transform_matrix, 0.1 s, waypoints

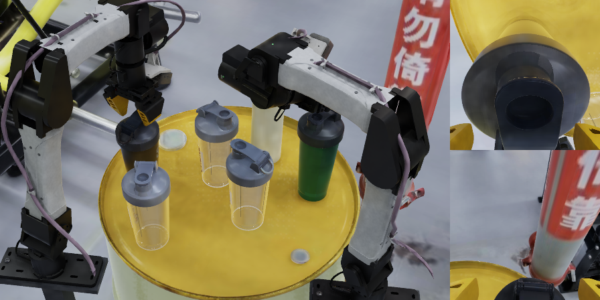R 280 -187 306, 75 -53 -40, -55 -83 7, 59. L 284 186 181, -7 0 -100, -45 -89 3, 59. Camera -702 -127 1043, 72 9 -69, 12 -99 0
right matrix: 0.370 -0.553 0.746 0.280 -0.171 -0.830 -0.531 -0.187 0.913 0.069 -0.402 0.306; gripper: 0.059
left matrix: 0.893 -0.445 -0.069 0.284 -0.446 -0.895 0.003 0.186 -0.063 0.029 -0.998 0.181; gripper: 0.059

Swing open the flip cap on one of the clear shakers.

right matrix: 0.363 -0.553 0.750 0.280 -0.176 -0.831 -0.527 -0.186 0.915 0.059 -0.399 0.306; gripper: 0.060
left matrix: 0.891 -0.452 0.043 0.279 -0.450 -0.892 -0.043 0.181 0.058 0.019 -0.998 0.219; gripper: 0.060
